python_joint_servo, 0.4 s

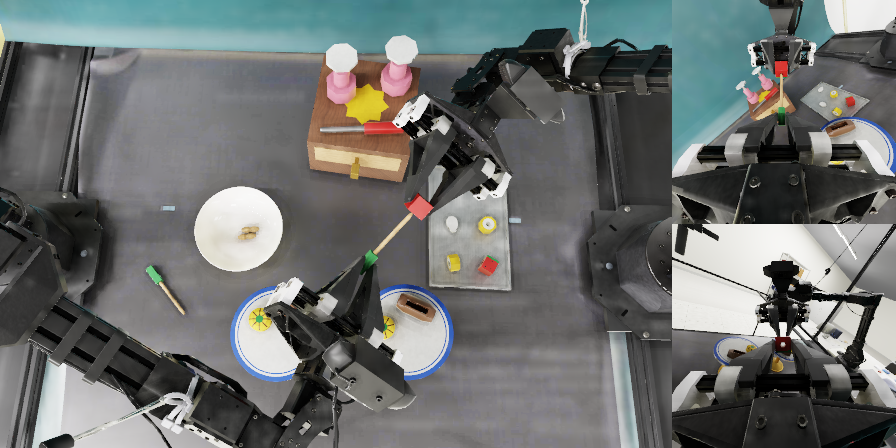R joints -37 13 29 88 96 -159, 28 -88 229, -86 50 4, 47 76 45, 22. L joints -30 29 -6 74 90 -86, -46 -26 201, 88 -39 -26, -47 -76 -45, 10. Camera -173 1 787, 29 1 -96, 3 -100 -1
right.servo_j([-0.641, 0.235, 0.511, 1.528, 1.677, -2.782])
right.gripper.move(0.022)
left.servo_j([-0.529, 0.506, -0.113, 1.290, 1.564, -1.503])
left.gripper.move(0.010)

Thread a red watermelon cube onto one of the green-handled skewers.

right.servo_j([-0.629, 0.239, 0.511, 1.537, 1.668, -2.788])
right.gripper.move(0.020)
left.servo_j([-0.529, 0.506, -0.110, 1.290, 1.563, -1.503])
left.gripper.move(0.000)
